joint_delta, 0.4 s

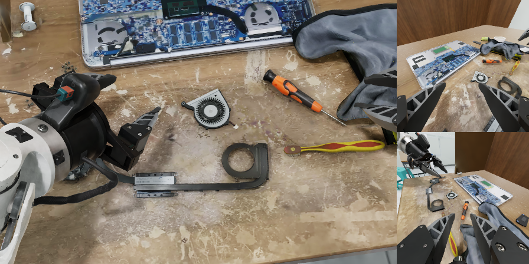R joints -103 -41 101 -103 21 16 57, 407 -246 106, 49 70 -52, 84 -54 7, 35. L joints 83 -64 -72 -108 -9 45 -32, 466 46 82, 55 -62 -55, -74 -67 1, 69. Camera 106 19 790, 39 -7 -92, -17 -99 0

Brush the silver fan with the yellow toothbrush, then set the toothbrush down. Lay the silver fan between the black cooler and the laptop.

R625558386611481427625499 L388506603586525499424499
